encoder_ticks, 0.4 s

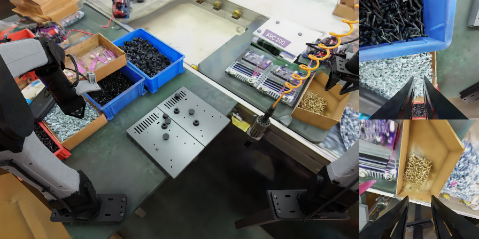R joints -25 113 99 -77 0 -2, 335 -464 128, -1 1 -100, -38 -92 -1, 44. L joints 15 97 68 -62 0 66, 282 387 80, -2 0 -100, -78 -63 1, 20. Camera -91 62 614, 54 -1 -84, -2 -100 0
1767,3331,3172,1170,2043,2022,44,2224,3156,2824,1345,2047,2801,20

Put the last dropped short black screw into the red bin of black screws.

1767,3331,3172,1170,2043,2022,45,2076,3042,2753,1309,2045,2864,24
